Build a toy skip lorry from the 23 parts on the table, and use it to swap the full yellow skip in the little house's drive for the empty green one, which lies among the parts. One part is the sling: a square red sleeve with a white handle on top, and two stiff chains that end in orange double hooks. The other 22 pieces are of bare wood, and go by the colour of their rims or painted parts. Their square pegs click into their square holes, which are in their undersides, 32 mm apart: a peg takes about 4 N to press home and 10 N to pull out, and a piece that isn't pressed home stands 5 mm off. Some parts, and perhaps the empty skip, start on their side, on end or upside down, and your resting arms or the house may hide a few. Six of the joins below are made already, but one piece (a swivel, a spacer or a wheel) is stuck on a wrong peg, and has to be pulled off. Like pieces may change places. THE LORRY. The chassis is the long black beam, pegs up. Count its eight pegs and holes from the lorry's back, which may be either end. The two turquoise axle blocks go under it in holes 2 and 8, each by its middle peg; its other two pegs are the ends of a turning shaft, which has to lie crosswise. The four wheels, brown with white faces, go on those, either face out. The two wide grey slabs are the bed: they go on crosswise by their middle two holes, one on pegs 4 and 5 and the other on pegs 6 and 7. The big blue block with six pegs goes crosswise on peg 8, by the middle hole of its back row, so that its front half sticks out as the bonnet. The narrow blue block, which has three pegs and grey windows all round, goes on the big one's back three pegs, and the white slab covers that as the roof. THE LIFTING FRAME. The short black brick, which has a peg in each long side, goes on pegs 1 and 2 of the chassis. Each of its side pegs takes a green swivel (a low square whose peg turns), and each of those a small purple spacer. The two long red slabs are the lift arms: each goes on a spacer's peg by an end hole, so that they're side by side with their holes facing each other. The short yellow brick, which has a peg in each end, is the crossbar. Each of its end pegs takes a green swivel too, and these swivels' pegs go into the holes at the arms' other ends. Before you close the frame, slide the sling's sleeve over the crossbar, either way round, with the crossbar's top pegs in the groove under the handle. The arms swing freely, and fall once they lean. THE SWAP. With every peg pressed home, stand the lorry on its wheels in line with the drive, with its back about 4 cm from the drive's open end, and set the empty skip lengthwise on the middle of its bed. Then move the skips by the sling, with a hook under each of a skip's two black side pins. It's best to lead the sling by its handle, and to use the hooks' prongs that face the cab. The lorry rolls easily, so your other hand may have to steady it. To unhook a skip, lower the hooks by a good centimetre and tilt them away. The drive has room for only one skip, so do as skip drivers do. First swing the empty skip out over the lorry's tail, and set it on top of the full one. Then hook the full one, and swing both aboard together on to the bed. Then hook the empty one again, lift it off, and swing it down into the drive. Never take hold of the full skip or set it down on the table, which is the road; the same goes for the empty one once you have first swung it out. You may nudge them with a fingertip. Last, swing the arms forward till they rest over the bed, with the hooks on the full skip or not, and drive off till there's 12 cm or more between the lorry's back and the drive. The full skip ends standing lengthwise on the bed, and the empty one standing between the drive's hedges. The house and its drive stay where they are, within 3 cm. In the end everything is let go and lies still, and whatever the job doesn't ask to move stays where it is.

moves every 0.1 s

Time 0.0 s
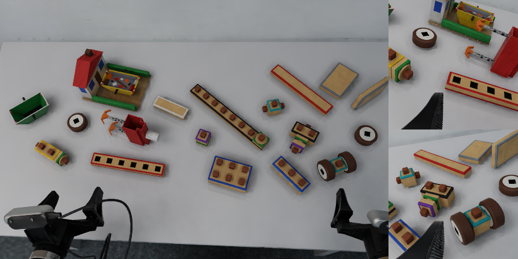C565 R578677292508536593599511487100 L429677296510539592597478499100

R495485504497496499460
R489471508494492497460
R482455518492487495465
R478447525491485493484
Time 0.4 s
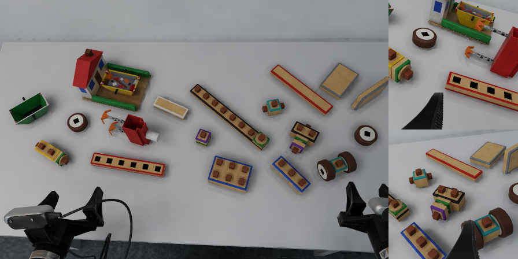C565 R574667296500543590600508496053 L429677296510539592597478499100

R473449534490483493494
R470454539489482492500
R471466538491484493500
R472475535492486494500
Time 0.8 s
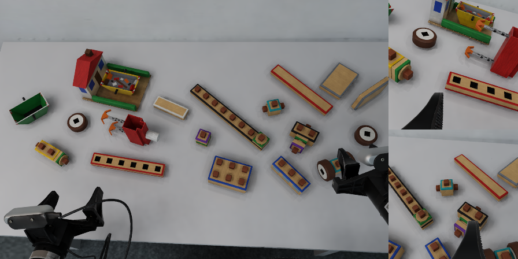C565 R565652308488553584599502513050 L429677296510539592597478499100

R474481532493488495500
R482488523495491496500
R481491523496491496500
R476492526496490496500
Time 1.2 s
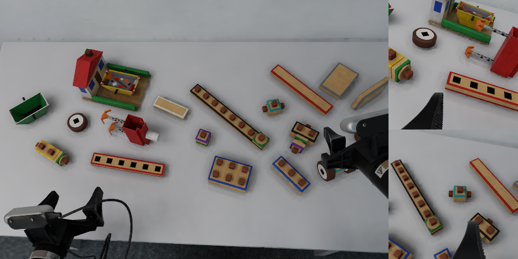C565 R559648318482559579597499523050 L429677296510539592597478499100

R472491531495489496500
R479494523496492497500
R478497522496492497500
R474500525496491496500
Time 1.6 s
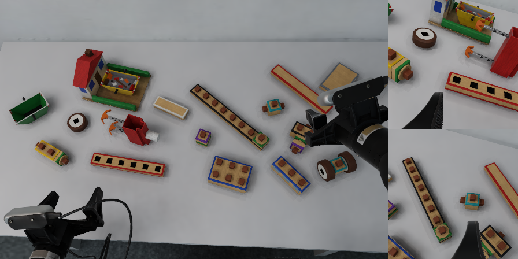C565 R552647327477564573595497533050 L429677296510539592597478499100

R469498529496489496500
R477499521497491497500
R476502520497491497500
R472505522497491497500
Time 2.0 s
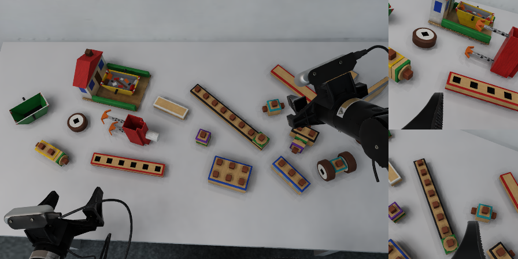C565 R544648335472568568591496542050 L429677296510539592597478499100

R466506526496490496500
R475505519497492497500
R474507518497492497500
R471509519497491497500
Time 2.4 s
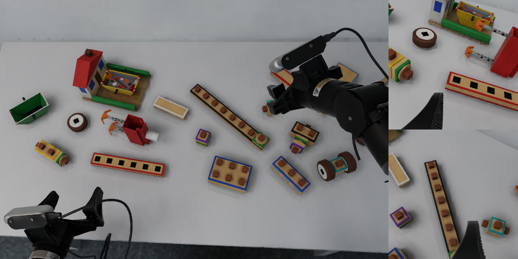C565 R535650343468572562587495550050 L429677296510539592597478499100

R465511522497490497500
R474509515497492497500
R474511514497492497500
R471514515497491497500
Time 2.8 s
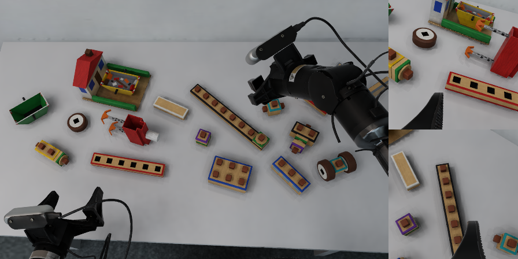C565 R526655350465575556582495557050 L429677296510539592597478499100

R465517517497490497500
R473513511498492498500
R473514510498493498500
R471516511498492498500
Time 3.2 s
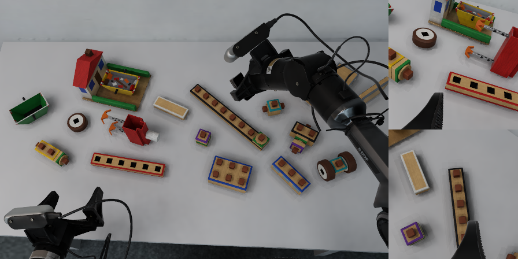C565 R517661355463578551577495564050 L429677296510539592597478499100

R466520512497490497500
R474516508498492498500
R474517506498492498500
R471519506498492498500
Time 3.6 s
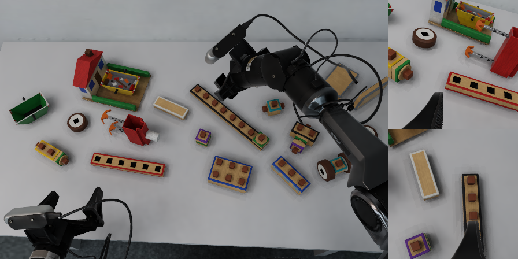C565 R509668359461580545571495570050 L429677296510539592597478499100

R466523507498491497500
R474518504498493498500
R475520503498493498500
R473522503498492498500
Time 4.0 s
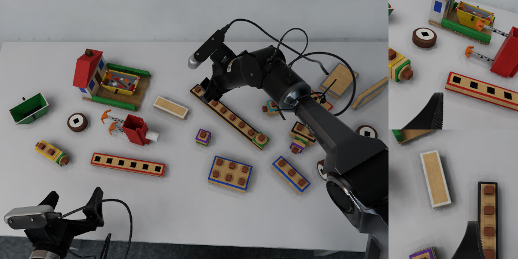C565 R500675361460582540566495575050 L429677296510539592597478499100

R468526503498490498500
R475520500498492498500
R476521498498492498500
R474522498498492498500
